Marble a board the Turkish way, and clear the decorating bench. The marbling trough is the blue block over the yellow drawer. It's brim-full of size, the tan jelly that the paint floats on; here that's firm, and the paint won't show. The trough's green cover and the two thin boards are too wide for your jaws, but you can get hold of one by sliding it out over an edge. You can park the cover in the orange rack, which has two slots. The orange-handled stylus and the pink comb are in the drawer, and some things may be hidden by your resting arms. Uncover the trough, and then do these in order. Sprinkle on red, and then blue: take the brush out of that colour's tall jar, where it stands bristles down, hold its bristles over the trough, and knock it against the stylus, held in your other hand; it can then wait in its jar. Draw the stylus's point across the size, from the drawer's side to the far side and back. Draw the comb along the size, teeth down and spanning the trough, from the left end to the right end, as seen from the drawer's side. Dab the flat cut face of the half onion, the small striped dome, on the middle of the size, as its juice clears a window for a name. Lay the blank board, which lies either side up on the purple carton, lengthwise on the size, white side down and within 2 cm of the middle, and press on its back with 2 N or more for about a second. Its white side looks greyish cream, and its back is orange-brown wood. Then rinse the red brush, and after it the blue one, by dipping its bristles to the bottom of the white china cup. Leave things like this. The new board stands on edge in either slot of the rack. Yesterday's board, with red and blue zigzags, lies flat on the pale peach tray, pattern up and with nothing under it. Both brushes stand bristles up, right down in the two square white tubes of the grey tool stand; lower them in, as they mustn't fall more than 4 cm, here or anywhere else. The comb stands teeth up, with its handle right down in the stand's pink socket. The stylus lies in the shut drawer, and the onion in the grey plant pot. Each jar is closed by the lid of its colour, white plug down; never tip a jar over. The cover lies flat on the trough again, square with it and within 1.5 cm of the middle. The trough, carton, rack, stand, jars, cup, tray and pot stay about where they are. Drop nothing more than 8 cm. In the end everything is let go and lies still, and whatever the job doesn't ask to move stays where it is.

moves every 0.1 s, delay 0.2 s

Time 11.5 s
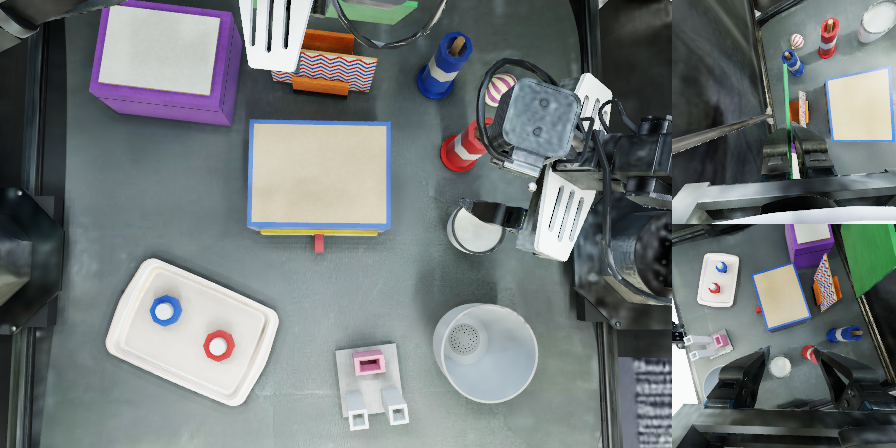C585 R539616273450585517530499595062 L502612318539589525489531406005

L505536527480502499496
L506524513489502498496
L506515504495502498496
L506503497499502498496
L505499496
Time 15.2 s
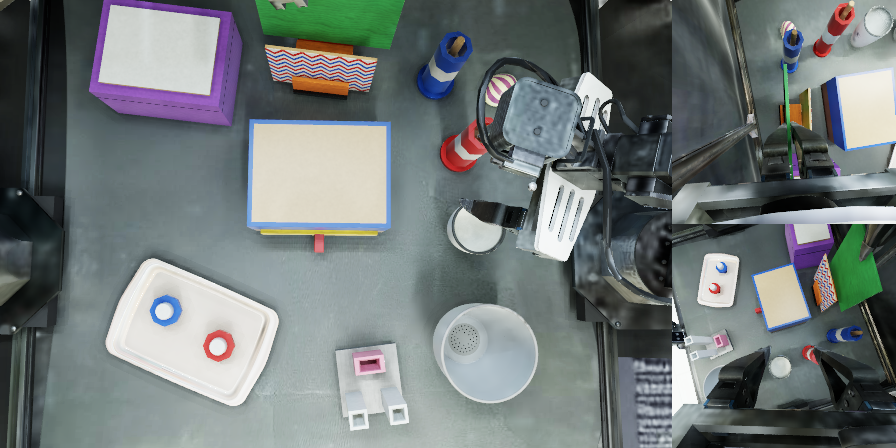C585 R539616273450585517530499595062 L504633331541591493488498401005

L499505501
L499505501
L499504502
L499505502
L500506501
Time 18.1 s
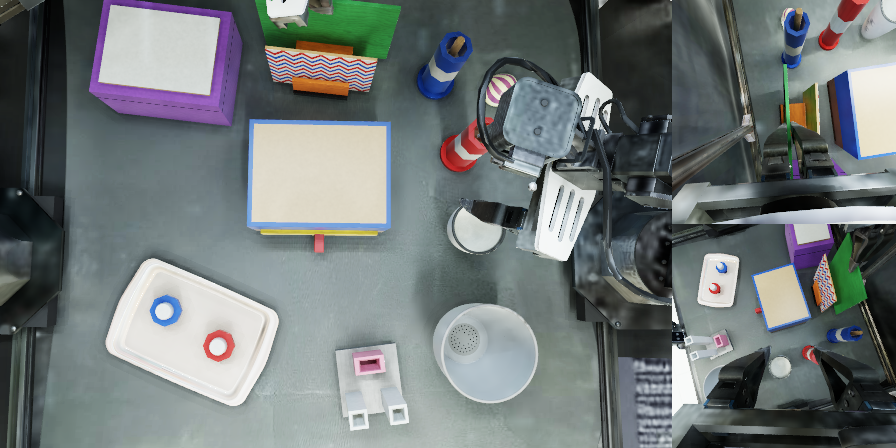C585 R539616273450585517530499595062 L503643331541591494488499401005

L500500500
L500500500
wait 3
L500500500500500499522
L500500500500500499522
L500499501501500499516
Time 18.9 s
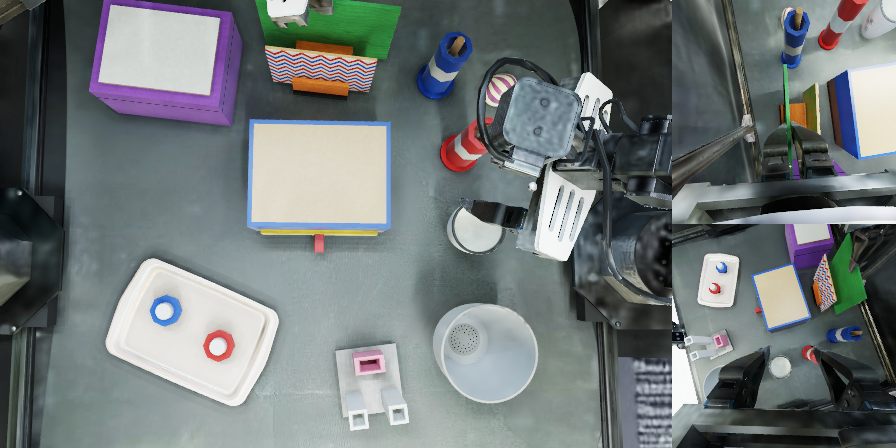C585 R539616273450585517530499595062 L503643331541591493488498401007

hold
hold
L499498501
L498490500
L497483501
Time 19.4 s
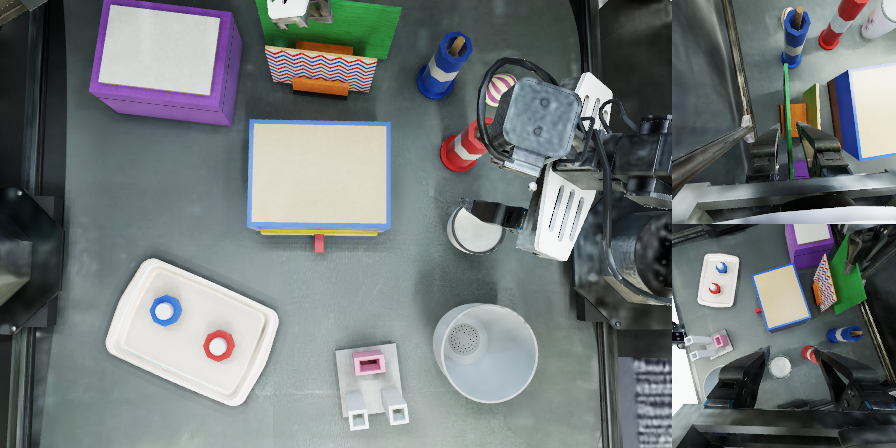C585 R539616273450585517530499595062 L504644331541591493488498401026

L495471500
L494457501
L488446495504501498500
L483441491506501497500
L480439483508503496500
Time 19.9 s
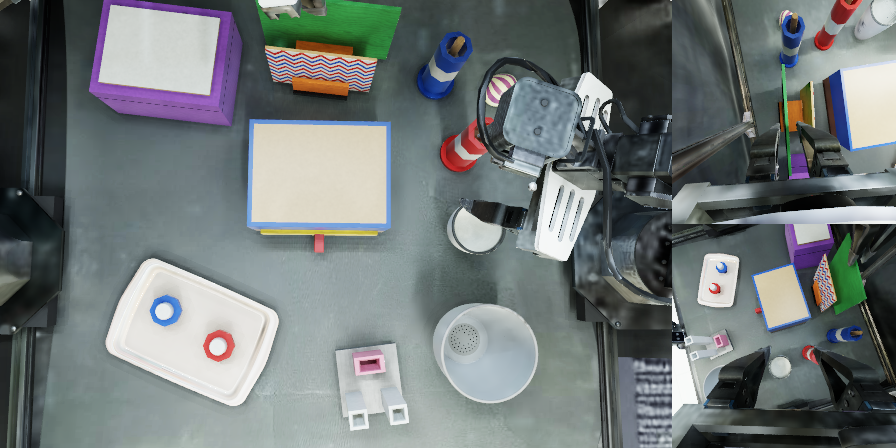C585 R539616273450585517530499595062 L500635330540591493487498401026

L477442477509505496500
L480444468512508496500
L484447463514511496500
L493459451514517497505
L498468444515520499505
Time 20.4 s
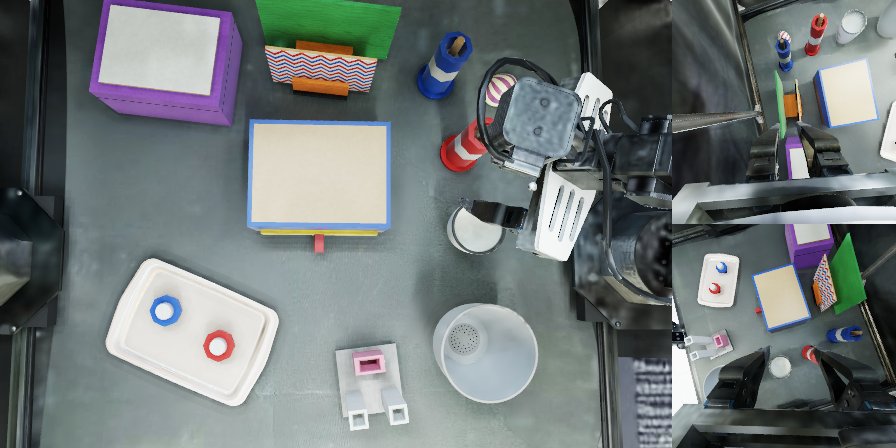C585 R539616273450585517530499595062 L491612324545589503482512402026

L503487438514523502500
L506501435513525505500
L508514435512526507500
L507520436511527508500
L506523437511528509500
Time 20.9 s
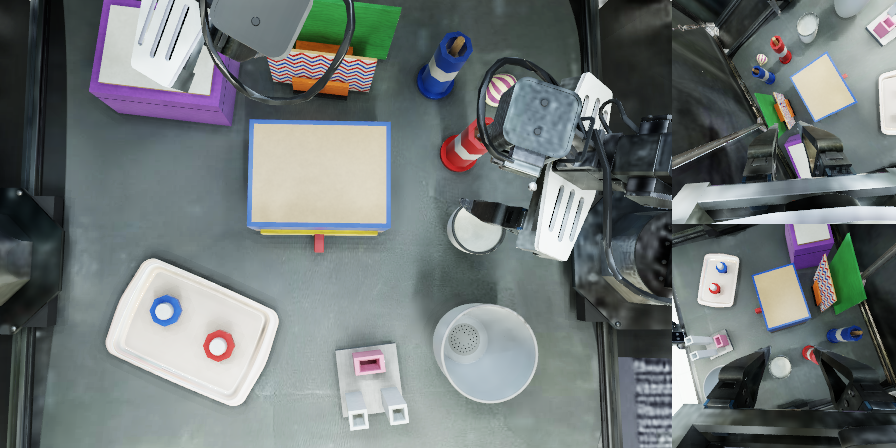C585 R539616273450585517530499595062 L491603297544589507448532421030

L504523437512528509500
L502527438512528509505
L500529439512529509505
L500538446512527511500
L500545452512526512500
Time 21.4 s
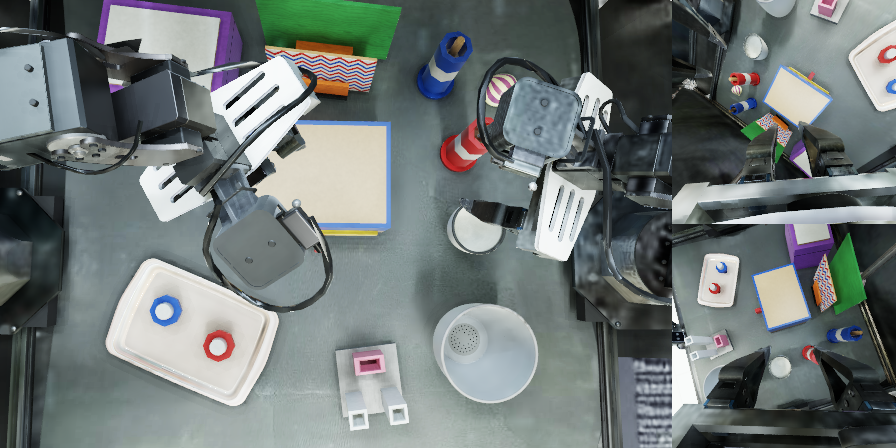C585 R539616273450585517530499595062 L493613270535594506416534457034

L502557464510522515500
L503563473509518517500
L505567484508514517500
L508568490508512517500
L513568494506509515500
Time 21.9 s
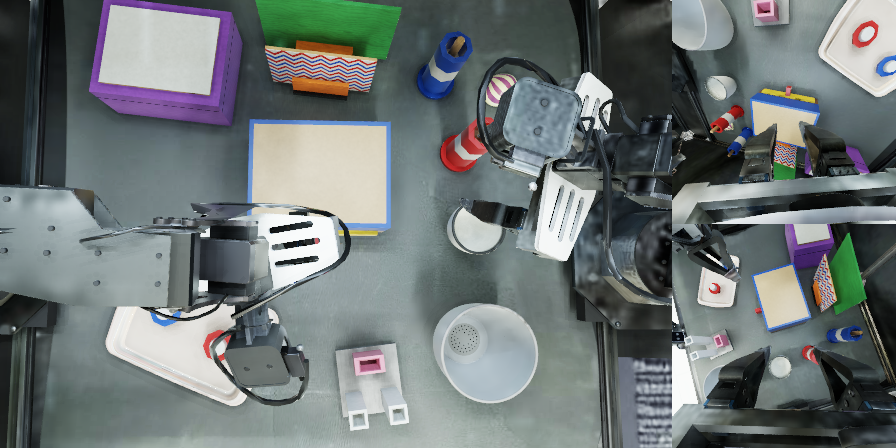C585 R539616273450585517530499595062 L494632256520597510403521488034

L516566498505507514500
L516551499504505510500
L515540499503504507500
L510522498502503504500
L506511497
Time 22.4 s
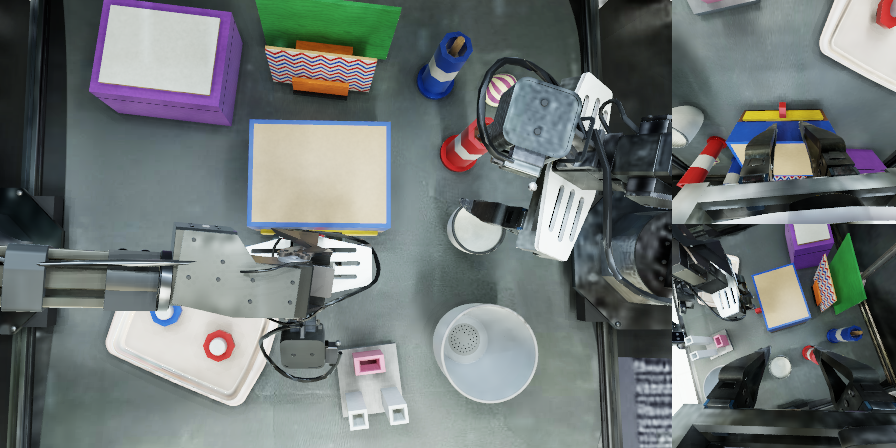C585 R539616273450585517530499595062 L498658255501599516400501499034

L503503497
L502502496
L501502496
L501502497
L501501497
L501502497
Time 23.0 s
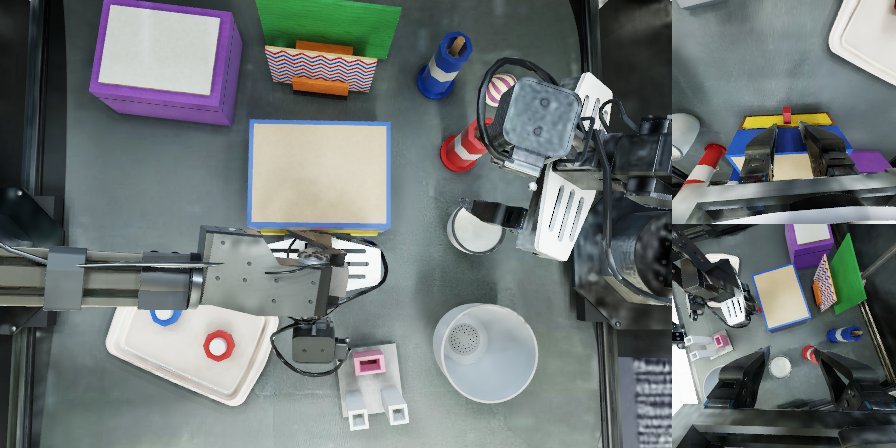C585 R539616273450585517530499595062 L500662256499599517400499501034

hold
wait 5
L500503501
L500507501
L500514502
L499520503
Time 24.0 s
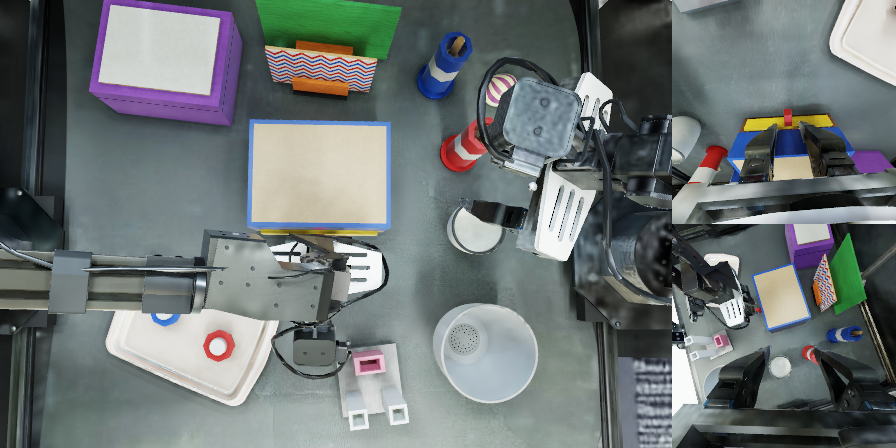C585 R539616273450585517530499595062 L501663255499598517400499502034

L496522503
L496519503
L496513504
L495508503
L495504503
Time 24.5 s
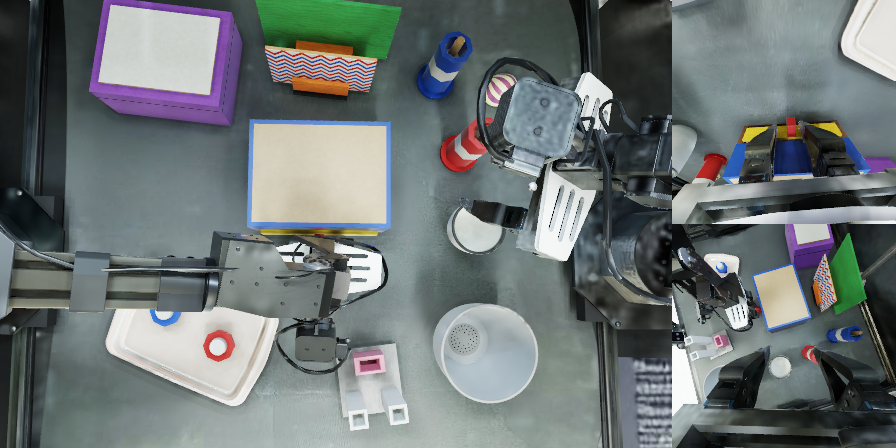C585 R539616273450585517530499595062 L501669255500598517400500503034

L496503503
L496503503
L496503503
L496503502500499500466
L498502503500499500466
L499500503500500500479
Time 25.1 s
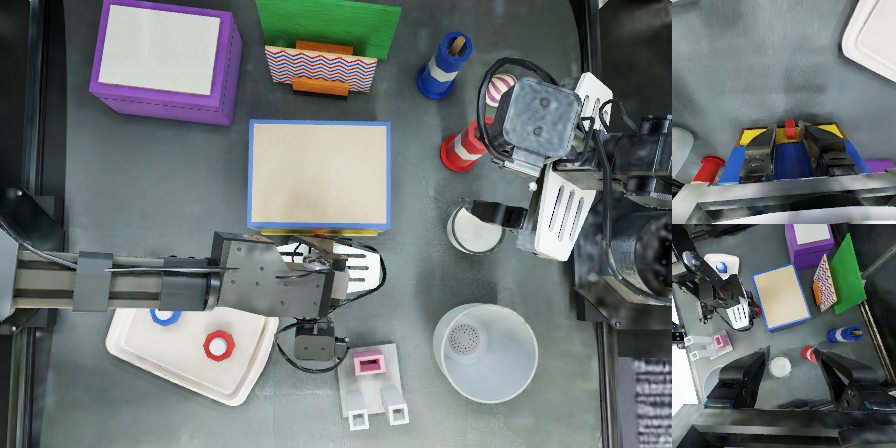C585 R539616273450585517530499595062 L500670255500598517400499503021

L501499502500500500487
L501498502500500499487
L501499502500500499487
L500499494
L500499486
L500499471
L499499458
L500499446
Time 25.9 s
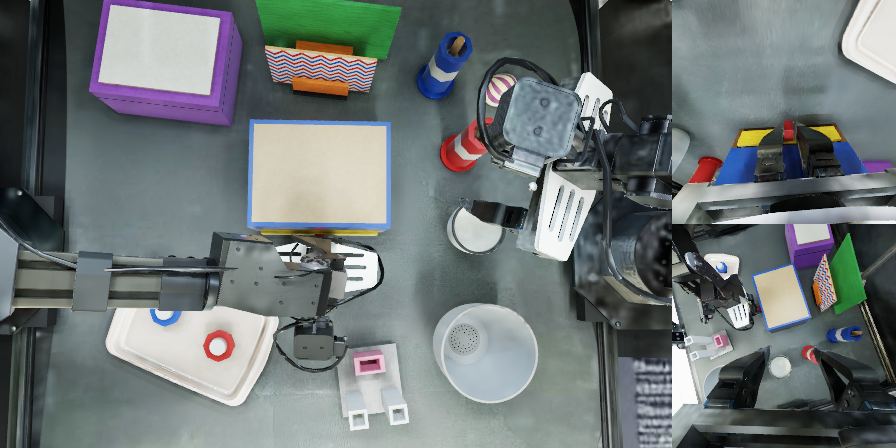C585 R539616273450585517530499595062 L500670255500598518400499502014

L500498444
L500498447
L500499449
L501498457
L500499463
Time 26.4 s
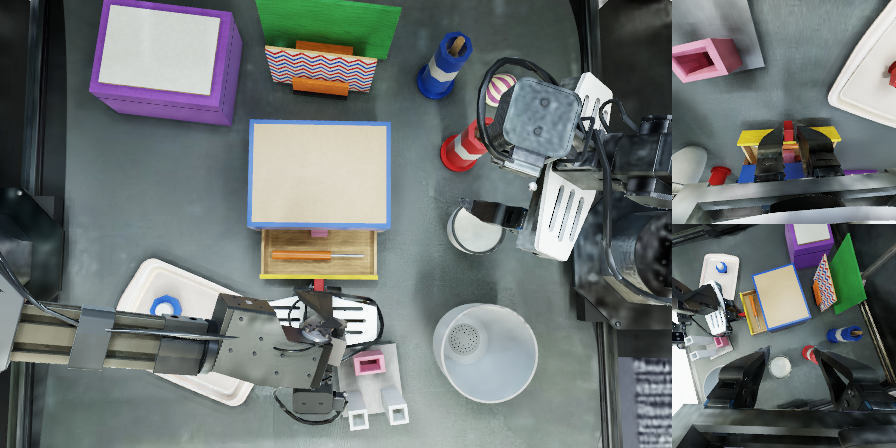C585 R539616273450585517530499595062 L500670236500598518400500501014

L500498469
L500499470
L500499476
L500498481
L501498485
